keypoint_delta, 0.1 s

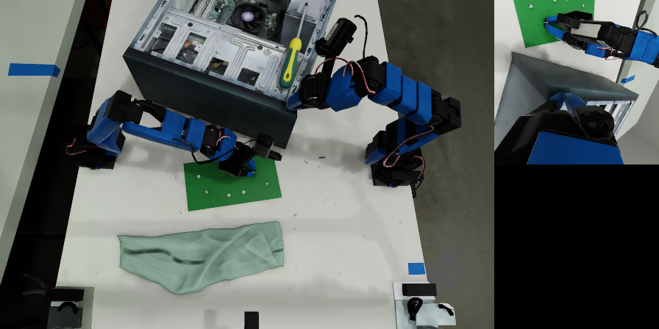R 86 495 296, -64 76 11, -77 -63 -11, 0. L 37 662 238, 56 83 -7, -36 16 -92, 5. Camera 678, 3 94 34, 100 -4 0

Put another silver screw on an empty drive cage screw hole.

R501509502 L500500500503499504499501495
